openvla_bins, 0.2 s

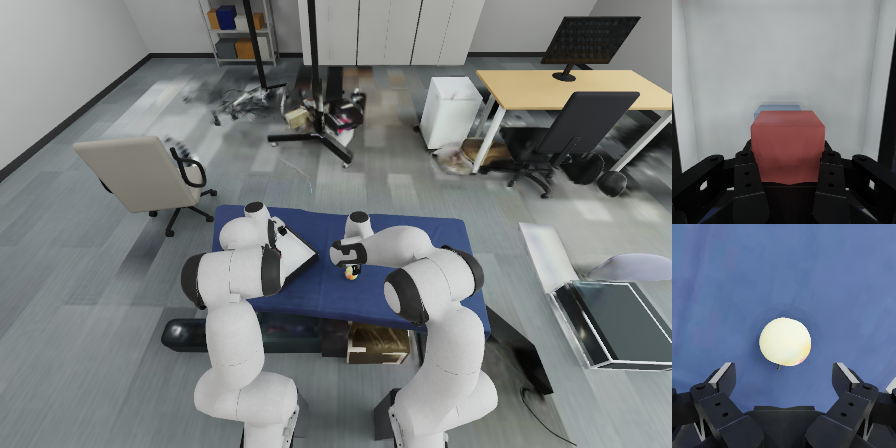R 66 186 1206, -5 65 76, 33 73 -60, 85. L -290 142 1240, 3 63 78, 72 52 -45, 39. Camera 1149, -1 -64 -77

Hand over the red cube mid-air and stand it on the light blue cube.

128 129 130 129 132 124 254 128 130 130 128 128 128 0
